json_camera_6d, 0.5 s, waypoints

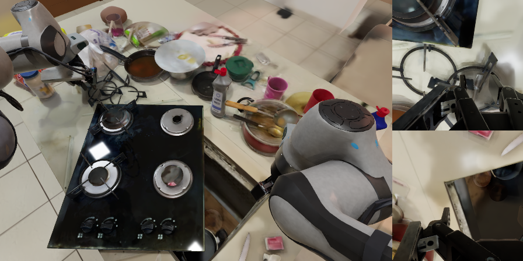R 208 162 585, 0 54 84, -88 39 -25, 88. L -435 -178 867, 5 45 89, -99 10 0, 35. Camera 764, 0 -54 -84
{"right": {"position": [0.208, 0.162, 0.585], "rotation": [0.469, 0.742, -0.479, -0.883, 0.394, -0.255], "gripper": 0.088}, "left": {"position": [-0.435, -0.178, 0.867], "rotation": [0.090, 0.888, -0.450, -0.995, 0.103, 0.004], "gripper": 0.035}}

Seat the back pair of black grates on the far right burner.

{"right": {"position": [0.208, 0.162, 0.585], "rotation": [0.469, 0.742, -0.479, -0.883, 0.394, -0.255], "gripper": 0.088}, "left": {"position": [-0.468, -0.198, 0.897], "rotation": [-0.255, 0.887, -0.385, -0.965, -0.205, 0.167], "gripper": 0.035}}
